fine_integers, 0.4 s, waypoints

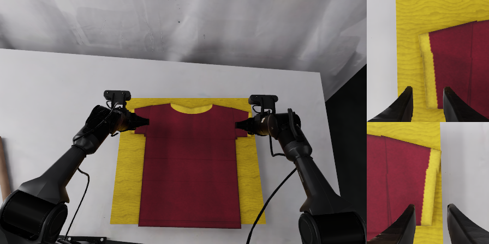R 437 -213 135, 37 7 -93, 9 -100 -4, 29. L 411 213 139, 40 0 -92, 5 -100 2, 28. Camera 81 -5 899, 41 4 -91, 9 -100 0
43670,-21304,13474,-30223,-1218,-5888,2910,41142,21336,13887,30647,763,6360,2825

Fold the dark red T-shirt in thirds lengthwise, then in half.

44432,-21131,14241,-30050,-929,-6302,2854,41862,21273,14517,30466,1144,6642,2821
